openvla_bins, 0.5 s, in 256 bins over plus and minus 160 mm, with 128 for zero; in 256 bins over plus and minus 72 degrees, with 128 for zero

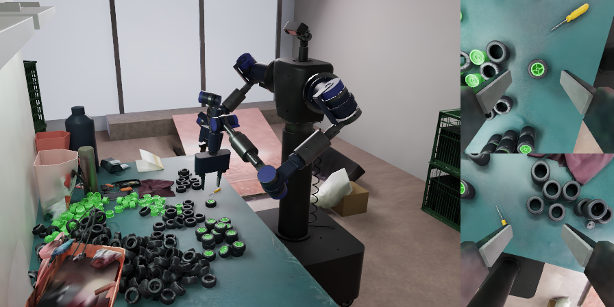R -123 40 2090, -21 96 20, -57 -29 77, 68. L -89 143 1884, -9 86 51, 90 -14 40, 66. Camera 885, 0 -94 -34

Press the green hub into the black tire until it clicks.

128 128 128 128 128 128 194 128 127 128 128 128 128 188
